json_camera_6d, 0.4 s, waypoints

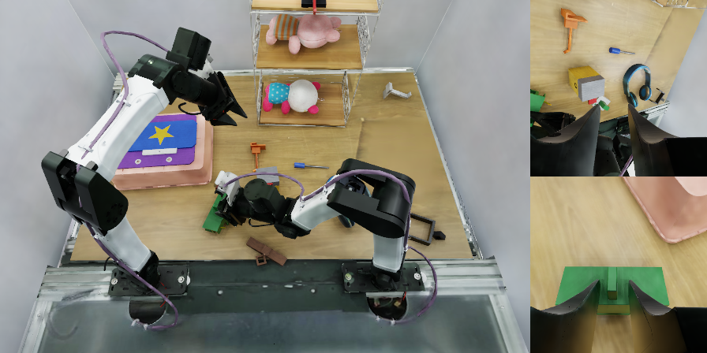R -123 87 876, -87 -11 48, 35 -82 45, 30. L -70 -150 779, 48 4 88, 77 -50 -40, 29. Camera 861, -2 -49 -87
{"right": {"position": [-0.123, 0.087, 0.876], "rotation": [-0.350, -0.560, -0.751, 0.351, -0.822, 0.449], "gripper": 0.030}, "left": {"position": [-0.070, -0.150, 0.779], "rotation": [-0.420, -0.868, 0.265, 0.770, -0.495, -0.402], "gripper": 0.029}}

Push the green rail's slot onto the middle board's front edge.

{"right": {"position": [-0.127, 0.086, 0.873], "rotation": [-0.334, -0.569, -0.752, 0.353, -0.815, 0.460], "gripper": 0.029}, "left": {"position": [-0.070, -0.150, 0.779], "rotation": [-0.420, -0.868, 0.265, 0.770, -0.495, -0.402], "gripper": 0.029}}
